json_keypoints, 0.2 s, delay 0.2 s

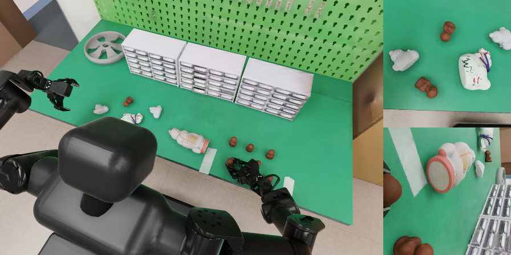R 410 -238 33, 43 81 -40, 88 -47 1, 34. L 349 514 229, 35 -20 -91, -94 -9 -34, 107. Camera -16 -218 1040, 46 20 -87, 39 -92 0
{"right": {"points": [358.1, -334.8, 80.5, 386.2, -225.1, 32.4, 434.1, -250.6, 32.7]}, "left": {"points": [306.2, 537.7, 338.8, 289.1, 508.3, 207.3, 408.1, 519.9, 250.8]}}

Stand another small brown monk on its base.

{"right": {"points": [356.6, -333.5, 78.0, 399.4, -231.7, 30.2, 417.1, -241.0, 30.2]}, "left": {"points": [306.1, 537.7, 338.7, 291.1, 508.5, 208.0, 406.1, 519.7, 250.1]}}
